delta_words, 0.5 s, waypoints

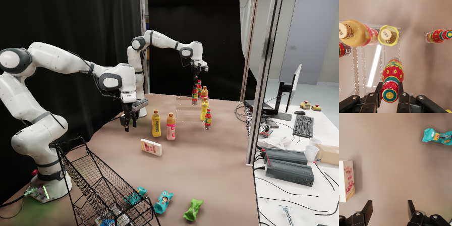R -217 534 1050, -1 100 0, -51 -1 -86, 60. L 219 475 1724, 0 100 2, -1 2 -100, 28. Camera 805, 0 39 92, 100 0 0

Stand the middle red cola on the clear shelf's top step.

R right 0 open 1 L left 4 up 46 away 165 tipnear 1 close 27
